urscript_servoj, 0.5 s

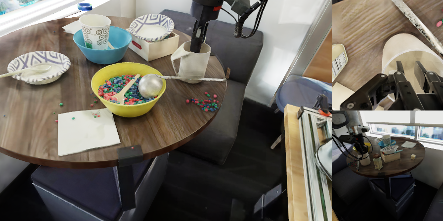R joints -5 -5 -2 -140 0 137 -16, 473 -59 74, 0 0 -100, -13 99 0, 22. Camera 362 524 382, 21 -71 -67, -92 -37 10
servoj([-0.0888, -0.0930, -0.0412, -2.4510, 0.0073, 2.3983, -0.2792])
rq_move(190)

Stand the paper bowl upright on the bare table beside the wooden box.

servoj([-0.1023, -0.1709, -0.0548, -2.3670, 0.0346, 2.2456, -0.2772])
rq_move(189)
